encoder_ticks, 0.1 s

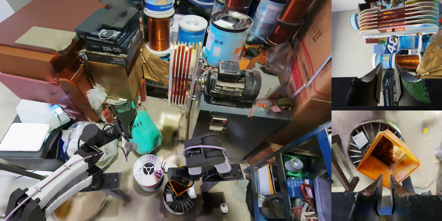R joints 90 115 16 26 5 27, -2 -113 362, 9 30 -95, 89 -46 -6, 14. L joints -34 39 15 30 31 94, 216 97 772, 42 -90 11, 16 -4 -99, 24. Camera -195 -12 1396, 55 -4 -83, -7 -100 0
3075,3355,2235,2340,2107,2357,14,1662,2490,2224,2393,2396,3113,24

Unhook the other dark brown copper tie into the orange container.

3077,3189,2234,2171,2106,2354,14,1662,2490,2224,2393,2396,3113,24
